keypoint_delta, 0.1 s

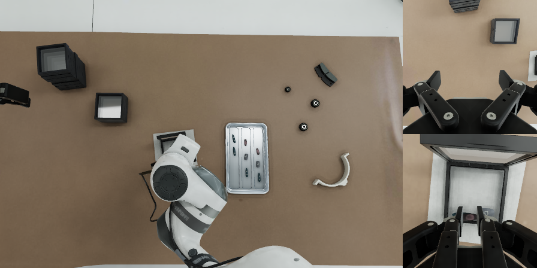R -65 846 47, -6 98 20, 97 1 25, 21. L -414 571 155, 1 100 3, 100 -1 0, 88. Camera 886, 3 99 15, 100 -3 0

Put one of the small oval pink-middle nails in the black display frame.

R487497506523499512483498499
